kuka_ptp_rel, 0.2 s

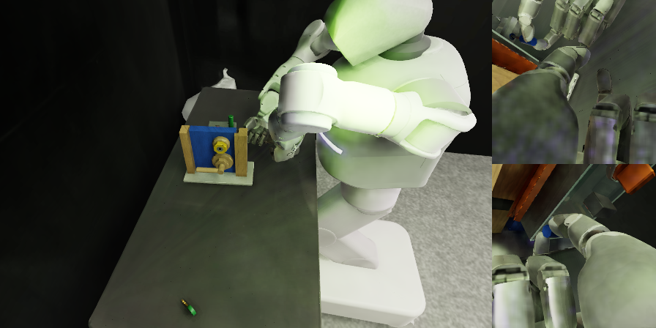R joints 64 -56 -5 102 37 -22 -6, 432 -94 83, 46 88 -6, 14 -1 99, 9, tips -46 -83 194, -44 -98 193, -29 -73 101, -9 -76 96, 11 -84 87. L joints 118 -11 -51 112 117 -23 9, 320 -76 107, 36 -84 -41, -56 16 -81, 20, tips -43 82 194, -43 110 193, -23 80 98, -2 81 92, 15 86 84. Camera 364 727 826, 4 -70 -72, -100 -5 0

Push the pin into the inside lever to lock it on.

R: PTP_REL {A1 0.17, A2 0.41, A3 0.09, A4 -0.67, A5 0.03, A6 0.09, A7 -0.36}
R: GRIP(0.0)
L: GRIP(20.5)
